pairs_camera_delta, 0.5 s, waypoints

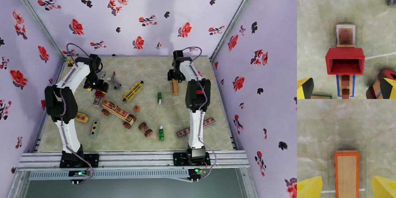R 184 -137 1078, -1 25 97, 100 0 1, 57. L -309 -53 958, -4 49 87, 98 19 -7, 78. Camera 912, 2 -48 -88

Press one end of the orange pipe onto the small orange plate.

R: position x=+0 y=+5 z=+22 rotation rx=+0.1 ry=+0.0 rz=+0.1 grip=+1 | L: position x=+0 y=+0 z=+0 grip=-1
